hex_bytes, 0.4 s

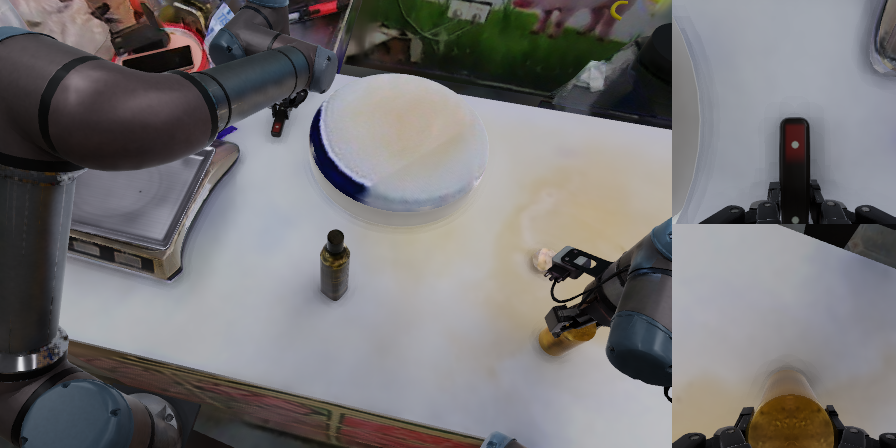R 417 765 242, 0 100 0, -99 0 -13, 59. L -120 817 783, 0 100 0, -99 0 15, 26. Camera 851, 1 86 50, 100 -2 0

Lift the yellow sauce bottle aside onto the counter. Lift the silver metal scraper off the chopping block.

8067FF7358027FB7F80A68077FB8078037F48075CC
